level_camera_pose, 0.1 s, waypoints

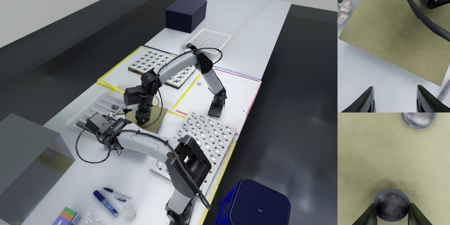R -137 790 690, -26 97 -1, 0 1 100, 31. L -192 704 510, -8 81 58, 99 0 14, 42. Camera 888, 0 73 69, 100 0 0
R466698423474597499500501600031 L452676377492581558599500514042

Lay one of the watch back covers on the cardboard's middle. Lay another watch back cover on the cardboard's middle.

R466702423476597500499500600025 L453675377494580560599499511042
